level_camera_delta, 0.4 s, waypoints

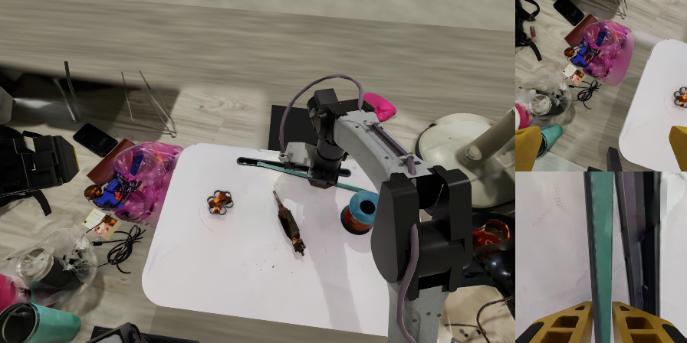R 150 681 312, 0 100 -3, 29 2 96, 12. L -321 384 190, -9 89 45, 98 -1 21, 94. Camera 696, 0 90 43, 100 0 0

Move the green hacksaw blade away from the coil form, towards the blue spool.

R501496500501500500532 L500500500
